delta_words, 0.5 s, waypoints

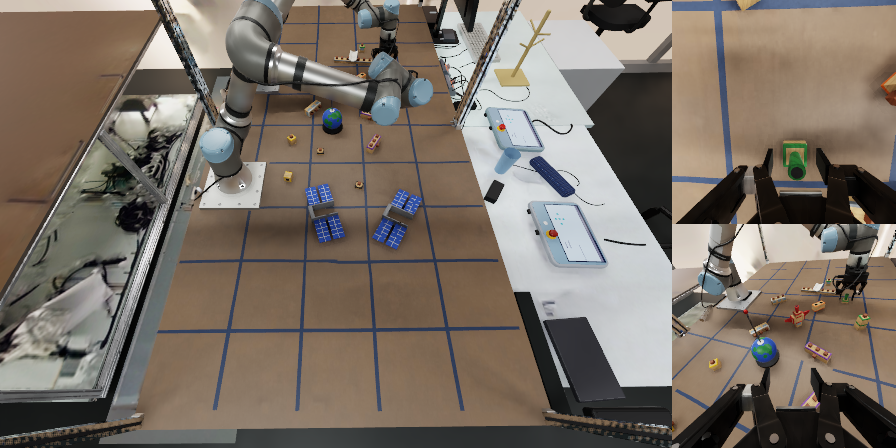R 142 746 976, -35 63 69, 93 14 34, 56. L 257 971 1559, 1 100 0, -100 1 -2, 57. Camera 991, -1 87 49, 100 1 0

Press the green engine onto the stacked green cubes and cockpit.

R right 0 tipaway 0 open 1 L down 1 near 1 tipaway 0 close 41
